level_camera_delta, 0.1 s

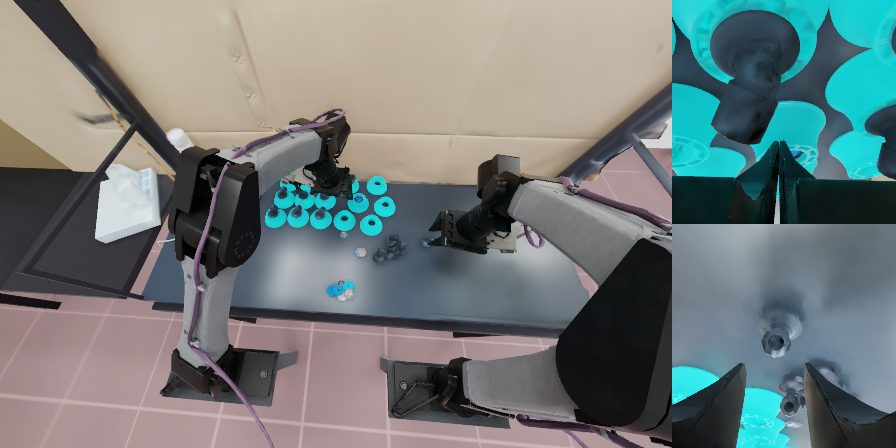R 233 534 238, -4 99 13, -19 12 -97, 34. L 18 550 373, 17 98 11, 23 -15 96, 0. Camera 587, -3 89 46, 100 3 0

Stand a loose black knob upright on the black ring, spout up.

R500521500497503500501 L498502500499500501500
